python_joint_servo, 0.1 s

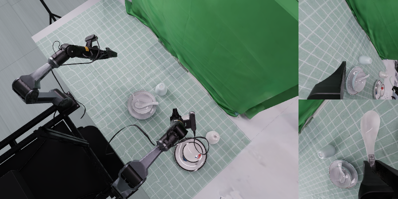R joints 5 105 -93 9 60 35, 421 -201 187, 28 24 -93, -46 -82 -35, 15. L joints 10 71 -57 -34 44 -16, 347 278 244, 69 -27 -68, 43 -60 67, 97. Camera 195 -275 1318, 16 21 -97, 79 -61 0
right.servo_j([0.083, 1.838, -1.627, 0.154, 1.050, 0.607])
right.gripper.move(0.015)
left.servo_j([0.180, 1.233, -0.998, -0.592, 0.761, -0.278])
left.gripper.move(0.097)

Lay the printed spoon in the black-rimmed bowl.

right.servo_j([-0.020, 1.796, -1.552, 0.163, 1.067, 0.698])
right.gripper.move(0.000)
left.gripper.move(0.099)
